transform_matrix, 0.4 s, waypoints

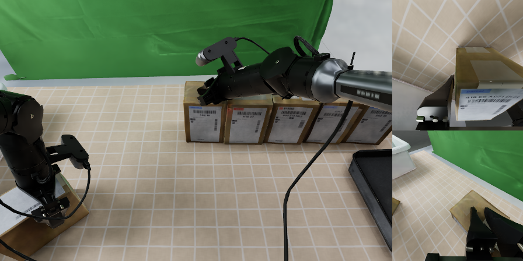R 470 -15 154, 58 56 -60, 69 -73 -1, 22. L 231 308 67, -17 15 -97, -74 -68 2, 99. Camera 14 1 519, 67 2 -75, 0 -100 -2
right matrix: 0.440 0.688 0.577 0.470 0.405 -0.725 0.557 -0.015 0.802 -0.011 -0.598 0.154; gripper: 0.022
left matrix: 0.656 -0.737 -0.166 0.231 -0.720 -0.676 0.154 0.308 -0.226 0.019 -0.974 0.067; gripper: 0.099

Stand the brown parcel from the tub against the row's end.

right matrix: 0.444 0.688 0.574 0.470 0.407 -0.725 0.555 -0.015 0.798 -0.012 -0.602 0.155
left matrix: 0.654 -0.736 -0.177 0.234 -0.713 -0.677 0.184 0.307 -0.255 0.006 -0.967 0.067; gripper: 0.062
